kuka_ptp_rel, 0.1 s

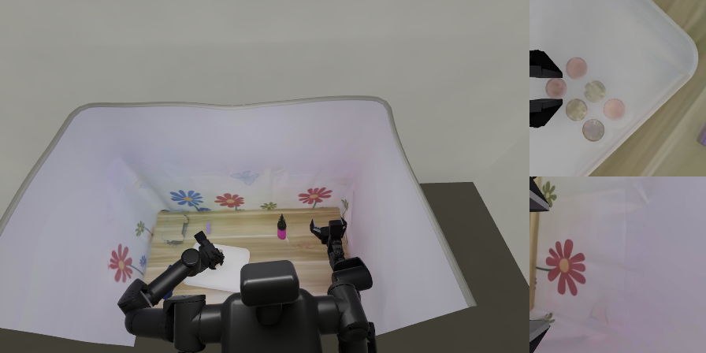R joints 21 -10 -14 -160 -23 62 -9, 402 -270 305, 95 -2 -30, -1 -100 4, 107. L joints -20 56 -50 -109 134 13 76, 323 239 15, 0 0 -100, 54 -84 0, 25. Camera -113 5 1388, 57 -2 -82, -6 -100 -2

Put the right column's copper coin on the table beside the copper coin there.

L: PTP_REL {A1 -0.02, A2 0.48, A3 0.19, A4 -0.91, A5 0.48, A6 -0.30, A7 0.48}
L: GRIP(14.4)
